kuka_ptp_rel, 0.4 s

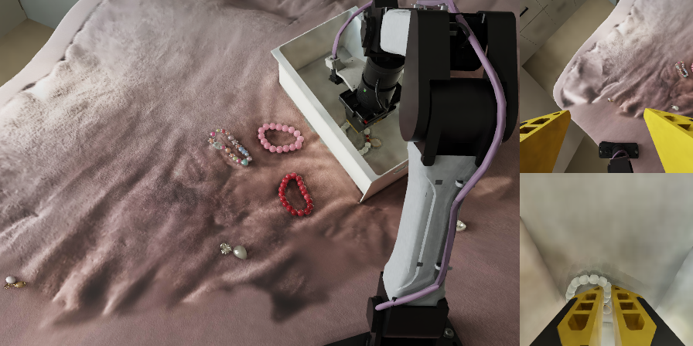R joints -18 115 81 -47 1 -34, 384 -357 38, 15 -5 -99, 26 -96 9, 8. L joints 12 77 101 -85 5 11, 273 275 321, 49 2 -87, 0 -100 -2, 94. Camera -130 5 706, 56 -18 -81, -29 -96 1

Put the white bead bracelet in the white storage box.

R: PTP_REL {A1 0.08, A2 0.01, A3 0.01, A4 0.01, A5 0.02, A6 0.08}
R: GRIP(4.5)
